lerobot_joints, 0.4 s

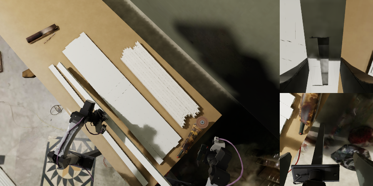R joints -12 86 110 -88 -5 -9, 272 -430 304, 43 -1 -90, -3 -100 0, 87. L joints -10 96 93 -73 34 109, 345 251 208, 9 -59 -80, -82 41 -40, 41. Camera 287 -26 1456, 22 6 -97, 25 -97 -1
{"right_j1.pos": -11.9, "right_j2.pos": 86.4, "right_j3.pos": 109.9, "right_j4.pos": -88.3, "right_j5.pos": -4.7, "right_j6.pos": -9.4, "right_grip.pos": 100, "left_j1.pos": -9.9, "left_j2.pos": 96.3, "left_j3.pos": 92.9, "left_j4.pos": -73.1, "left_j5.pos": 34.5, "left_j6.pos": 108.7, "left_grip.pos": 47}

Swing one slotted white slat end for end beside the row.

{"right_j1.pos": -11.9, "right_j2.pos": 86.4, "right_j3.pos": 109.9, "right_j4.pos": -88.3, "right_j5.pos": -4.7, "right_j6.pos": -9.4, "right_grip.pos": 100, "left_j1.pos": -10.7, "left_j2.pos": 104.1, "left_j3.pos": 92.1, "left_j4.pos": -74.4, "left_j5.pos": 26.6, "left_j6.pos": 112.8, "left_grip.pos": 0}
